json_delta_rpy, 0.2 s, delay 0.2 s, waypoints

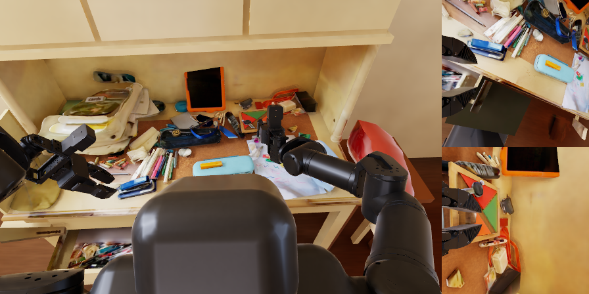R 737 -200 66, 93 4 -36, 4 -100 0, 19. L 385 302 175, 20 -46 -86, -92 -38 0, 40. Camera -65 -8 803, 68 -1 -74, -4 -100 -3

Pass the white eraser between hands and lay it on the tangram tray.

{"right": {"position": {"x": 3.6, "y": -2.1, "z": -8.9}, "rotation": {"roll": 0.0, "pitch": -0.1, "yaw": -0.2}, "grip": 0.00}, "left": {"rotation": {"roll": 0.2, "pitch": 0.1, "yaw": 0.3}}}
